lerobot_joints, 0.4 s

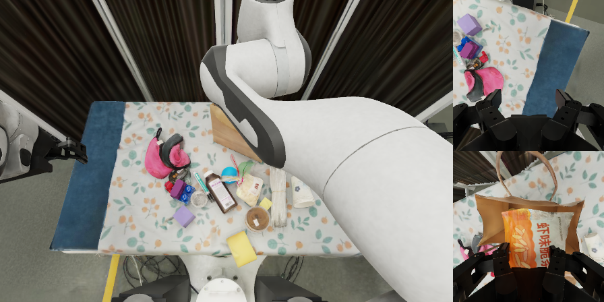R joints 17 7 -2 -108 2 120 -9, 589 -80 306, 7 5 -100, -37 -93 -7, 50. L joints 6 -24 12 -140 5 117 134, 398 379 310, 0 0 -100, -26 96 0, 80. Camera 195 -40 882, 39 2 -92, 1 -100 -2
{"right_j1.pos": 17.4, "right_j2.pos": 7.4, "right_j3.pos": -1.8, "right_j4.pos": -107.9, "right_j5.pos": 2.3, "right_j6.pos": 119.9, "right_j7.pos": -9.1, "right_grip.pos": 59, "left_j1.pos": 5.5, "left_j2.pos": -23.9, "left_j3.pos": 11.7, "left_j4.pos": -140.2, "left_j5.pos": 5.0, "left_j6.pos": 116.8, "left_j7.pos": 133.6, "left_grip.pos": 94}

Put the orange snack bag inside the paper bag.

{"right_j1.pos": 16.3, "right_j2.pos": 12.4, "right_j3.pos": -2.0, "right_j4.pos": -102.6, "right_j5.pos": 4.3, "right_j6.pos": 118.8, "right_j7.pos": -11.7, "right_grip.pos": 59, "left_j1.pos": 5.6, "left_j2.pos": -23.9, "left_j3.pos": 11.7, "left_j4.pos": -140.2, "left_j5.pos": 5.0, "left_j6.pos": 116.8, "left_j7.pos": 133.6, "left_grip.pos": 94}
